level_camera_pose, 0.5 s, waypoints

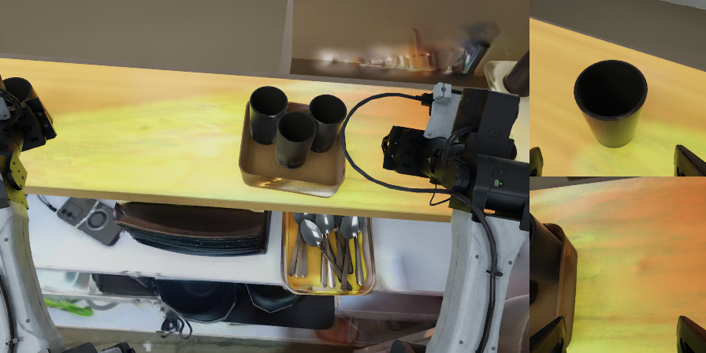R 266 568 357, -8 75 66, 99 15 -5, 70. L -396 579 402, -35 52 78, 91 0 40, 83. Camera 942, 4 89 46, 100 -5 0
R566642339492575566599515495070 L401645350465552578591500540083

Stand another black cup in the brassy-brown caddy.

L393658368465551579592500540098
